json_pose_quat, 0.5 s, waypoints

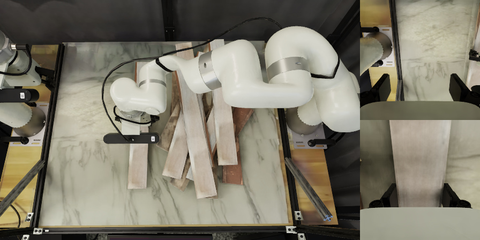R -24 96 32, 0 0 -100, 0 100 0, 65. L -2 350 300, 0 0 -100, 0 -100 0, 89. Camera -343 -59 954, 34 0 -94, -1 -100 -1
{"right": {"position": [-0.024, 0.096, 0.032], "rotation": [0.001, -0.001, 1.000, 0.000], "gripper": 0.065}, "left": {"position": [-0.002, 0.350, 0.300], "rotation": [0.001, -1.000, 0.002, 0.000], "gripper": 0.089}}

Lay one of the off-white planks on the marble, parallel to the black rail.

{"right": {"position": [-0.024, 0.097, 0.020], "rotation": [0.001, -0.001, 1.000, 0.002], "gripper": 0.054}}
